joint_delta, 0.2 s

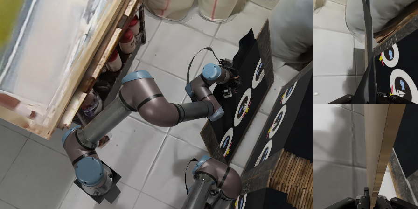R joints 99 22 86 -245 -109 167, 504 -167 59, 73 -21 -66, 9 -92 39, 6. L joints 67 -39 82 -169 -95 145, 825 67 528, 49 -30 -82, 9 -91 39, 6. Camera -40 -90 2234, 28 22 -93, 62 -79 0

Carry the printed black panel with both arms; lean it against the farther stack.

R501518475503496501494 L498508502488500501494
